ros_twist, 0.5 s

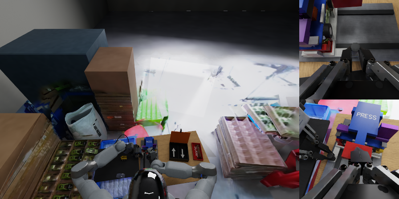R 483 6 177, 69 20 -69, 29 -96 1, 0. L 469 76 105, 1 -64 -77, -100 -3 1, 16. Camera -68 -8 1436, 71 1 -71, 1 -100 0

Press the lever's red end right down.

right_twist: {linear: {x: -0.004, y: -0.001, z: -0.015}, angular: {x: 0.00, y: 0.00, z: 0.00}}
right_gripper: {position: 0.000}
left_twist: {linear: {x: 0.000, y: 0.000, z: 0.000}, angular: {x: 0.00, y: 0.00, z: 0.00}}
left_gripper: {position: 0.007}
